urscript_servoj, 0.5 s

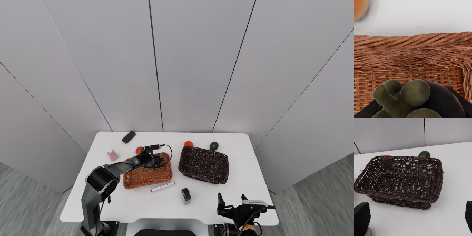R joints -7 -2 -28 7 59 -1, 116 -289 282, 89 3 -46, -2 -100 -9, 100. L joints -34 115 -67 15 31 -56, 367 103 64, 32 -4 -95, 17 -98 10, 53. Camera -64 -50 1000, 66 0 -75, 1 -100 1
servoj([-0.1280, -0.0263, -0.4861, 0.1297, 1.0358, -0.0096]) # right
rq_move(0) # right
servoj([-0.5877, 2.0063, -1.1658, 0.2566, 0.5336, -0.9780]) # left
rq_move(119) # left

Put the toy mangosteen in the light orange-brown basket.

servoj([-0.5915, 2.0363, -1.1592, 0.2682, 0.5014, -0.9894]) # left
rq_move(222) # left
